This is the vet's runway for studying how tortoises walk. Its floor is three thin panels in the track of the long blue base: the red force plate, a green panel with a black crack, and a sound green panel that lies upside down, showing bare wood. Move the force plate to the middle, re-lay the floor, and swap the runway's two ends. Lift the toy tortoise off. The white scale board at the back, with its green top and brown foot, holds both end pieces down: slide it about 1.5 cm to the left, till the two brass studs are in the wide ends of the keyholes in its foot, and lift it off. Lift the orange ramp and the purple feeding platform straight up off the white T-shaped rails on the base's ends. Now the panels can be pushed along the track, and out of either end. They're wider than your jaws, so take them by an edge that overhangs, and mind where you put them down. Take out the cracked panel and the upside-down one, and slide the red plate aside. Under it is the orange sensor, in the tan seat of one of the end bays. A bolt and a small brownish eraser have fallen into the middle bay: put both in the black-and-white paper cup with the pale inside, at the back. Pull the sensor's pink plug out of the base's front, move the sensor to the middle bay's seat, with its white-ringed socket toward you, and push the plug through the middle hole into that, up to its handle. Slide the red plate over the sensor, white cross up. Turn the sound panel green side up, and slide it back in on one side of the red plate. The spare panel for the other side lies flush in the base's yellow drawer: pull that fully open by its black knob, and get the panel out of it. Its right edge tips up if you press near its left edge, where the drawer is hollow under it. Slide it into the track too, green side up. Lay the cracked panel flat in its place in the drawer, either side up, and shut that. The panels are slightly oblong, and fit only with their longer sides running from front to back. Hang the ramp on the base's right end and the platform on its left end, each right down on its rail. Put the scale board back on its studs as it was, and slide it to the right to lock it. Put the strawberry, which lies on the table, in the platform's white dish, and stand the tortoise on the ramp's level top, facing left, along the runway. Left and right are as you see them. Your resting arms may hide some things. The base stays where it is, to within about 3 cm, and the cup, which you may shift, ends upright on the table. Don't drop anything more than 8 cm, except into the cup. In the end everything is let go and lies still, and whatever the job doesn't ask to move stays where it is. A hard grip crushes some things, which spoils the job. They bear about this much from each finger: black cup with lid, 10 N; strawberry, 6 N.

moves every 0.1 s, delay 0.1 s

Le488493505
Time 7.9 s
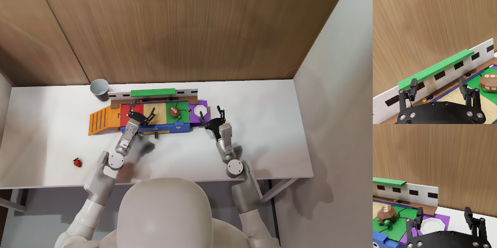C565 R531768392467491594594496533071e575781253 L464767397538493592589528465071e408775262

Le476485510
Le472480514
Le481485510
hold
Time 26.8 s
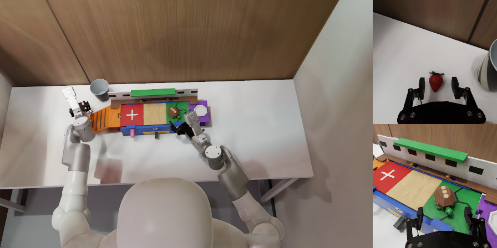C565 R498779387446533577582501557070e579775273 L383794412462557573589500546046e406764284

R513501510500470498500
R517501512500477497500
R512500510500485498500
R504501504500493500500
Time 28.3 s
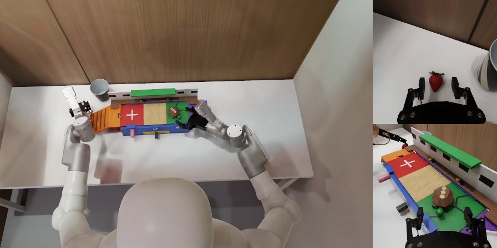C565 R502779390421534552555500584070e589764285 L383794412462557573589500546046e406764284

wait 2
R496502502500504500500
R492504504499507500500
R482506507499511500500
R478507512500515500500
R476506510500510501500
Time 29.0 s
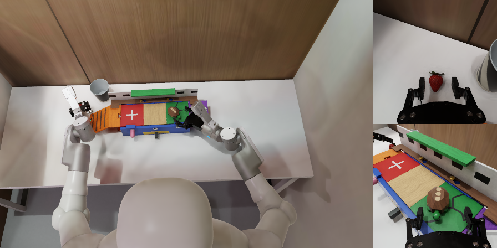C565 R499782394430535562566500575070e585767284 L383794412462557573589500546046e406764284

R480505509500504501500
R489504509
R492502507
R496500504500500500464
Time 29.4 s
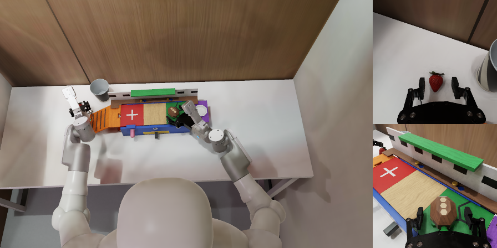C565 R493784397434535566571501570070e578770285 L383794412462557573589500546046e406764284

R498499501500500500464
R498499500501500500474
R498499500501500500492
R498499500500500500492
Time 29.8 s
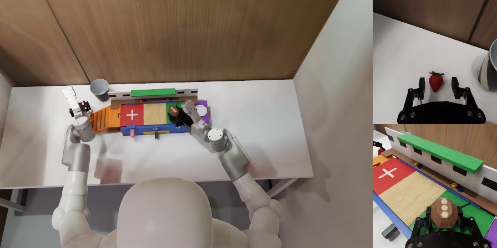C565 R492784398434535567571500570042e577769286 L383794412462557573589500546046e406764284

R499499500500500500492
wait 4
R499494500
R499490500
R503483490500503500490
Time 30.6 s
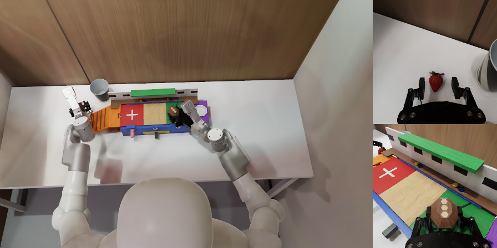C565 R492784398434535566571500570042e577770285 L383794412462557573589500546046e406764284

R507480480500506500490
R513488462501511500490
R518497449501515501490
R520510442499518501490
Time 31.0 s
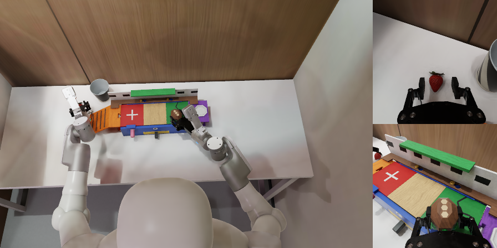C565 R496778388443535575580499560042e578774275 L383794412462557573589500546046e406764284

R524517445499521500490
R524529454499523501490
R525538463499524502490
R513528478498514501490e492502469 Le499500500
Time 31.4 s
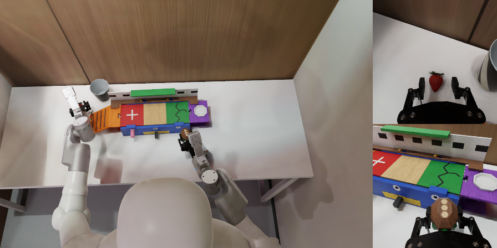C565 R508785369471534589595499531042e576781251 L383794412462557573589500546046e406764284

R501510490499503500490e504499495 Le499500500
R508517498501507500490
R508518499500507500490e500500497 Le500500500
R500514496498502500490e505499504 Le500500500
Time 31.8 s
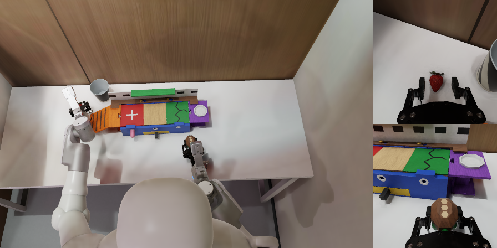C565 R511793365482534592598500519042e574781243 L383794412462557573589500546046e406764283

R507517499500507500490
R509526499500508499490
R503529497499504500490
R501515499
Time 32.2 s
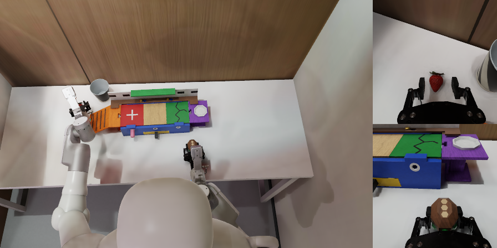C565 R514801365490534593599500511042e573782243 L383794412462557573589500546046e406764284

R500509499
R499503500500500500530
R499501500500500500530
R499500500500500500522
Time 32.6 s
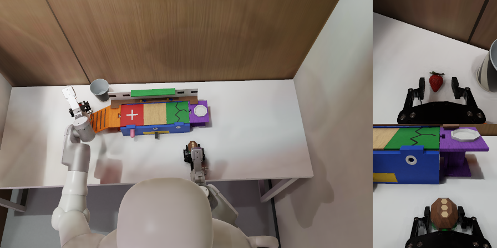C565 R514804364490535593599500510056e573782242 L383794412462557573589500546046e406764284

R499500500500500500506
hold
hold
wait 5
R501496494 L504495496500505504478
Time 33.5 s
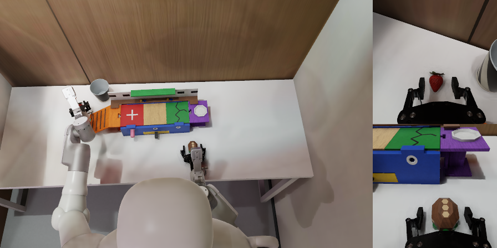C565 R514804364490535593599500510070e573782242 L383794412462557573589500546046e405764283

R501491489 L509489492499510509478
R500481482501497497500 L520478482500520520485
R499474478501495495500 L530468476501528528500
R489467497506487486460 L535472469501531534500
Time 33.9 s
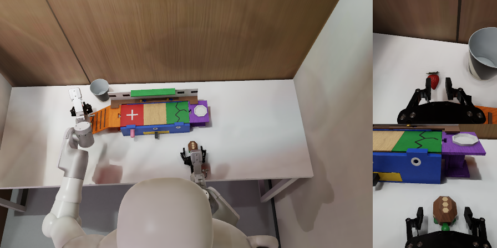C565 R514799359489535593599498512070e576780241 L389786408468549581595518527025e397762276

R480463517510480477460 L538476467503531537500
R475459536516475471471 L541488465505530539500
R471458544519472469490 L542496464507530540500
R471465549523473467500 L543502463508528540500
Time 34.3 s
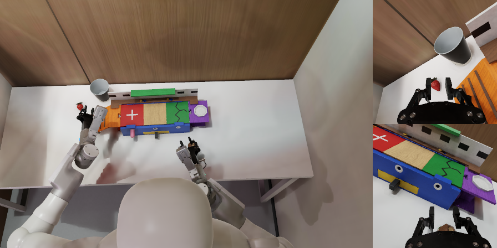C565 R504785367471526592585462538031e585776256 L404776395484529595575566492024e380751262

R470468551526473466500 L541502463511525540500
R469475551528474467500 L540506465513522537500
R470476553531475468500 L538509466513519535500
R470486552533477471500 L528524475510513526500
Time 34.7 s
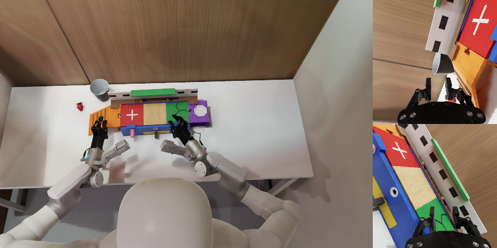C565 R490773386444512582539416538031e591763284 L421775382508507599523597491024e373742255

R469489552534479474500 L518537483508508516500
R478497539525486482500 L509536491503504508500
R486496527517492489500 L505529495500501503500
R494500512507496495500 L502513498
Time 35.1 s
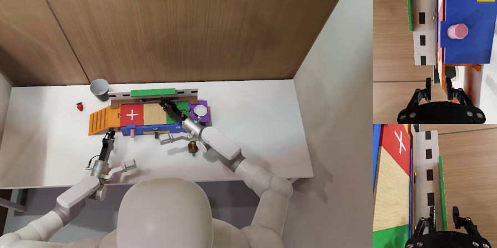C565 R479769403426501568503400504031e582753301 L427786376517500598501600499024e374745255

R498500504 L502506499
R500500501 L501501500
R500500500 L501500500
hold
